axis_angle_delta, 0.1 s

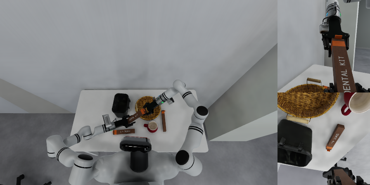R 348 -68 299, -24 69 -68, -94 -33 -1, 34. L 311 26 248, 33 -91 -24, -94 -34 0, 47. Camera -28 -29 1269, 49 0 -87, -5 -100 -2

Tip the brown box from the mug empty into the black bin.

right position: -0.1 0.1 0.1; rotation: 0.89 0.26 0.37 0.3; gripper: 2.3
left position: 0.0 0.0 0.0; rotation: 0.70 0.66 0.28 0.1; gripper: 2.9
